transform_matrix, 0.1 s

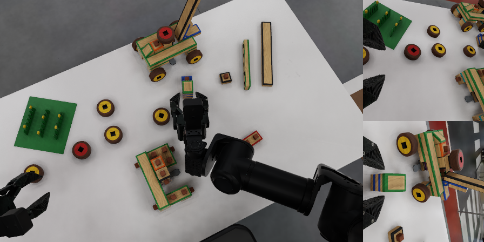R 573 -197 32, 81 -32 -50, -37 -93 0, 47. L 482 259 101, 36 -53 -76, -88 8 -47, 44. Camera 221 -8 1004, 28 -13 -95, -43 -90 0
right matrix: 0.461 -0.372 0.806 0.573 -0.186 -0.928 -0.322 -0.197 0.868 -0.001 -0.497 0.032; gripper: 0.047
left matrix: -0.311 -0.878 0.364 0.482 -0.841 0.076 -0.535 0.259 0.442 -0.472 -0.762 0.101; gripper: 0.044

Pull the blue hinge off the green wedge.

right matrix: 0.457 -0.375 0.807 0.584 -0.187 -0.927 -0.325 -0.201 0.870 -0.002 -0.494 0.027
left matrix: -0.311 -0.878 0.363 0.482 -0.842 0.077 -0.535 0.259 0.442 -0.472 -0.763 0.101; gripper: 0.045
